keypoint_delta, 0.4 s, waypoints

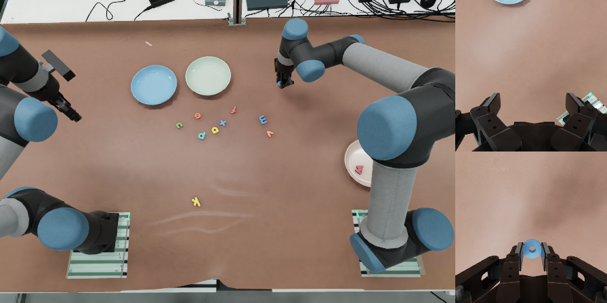R 203 968 643, 0 100 0, 36 0 -93, 24. L -486 714 388, -2 100 0, 73 2 -68, 85. Camera 1046, -2 94 33, 100 2 0

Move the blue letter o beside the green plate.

R362522505508500478491500522 L500500500
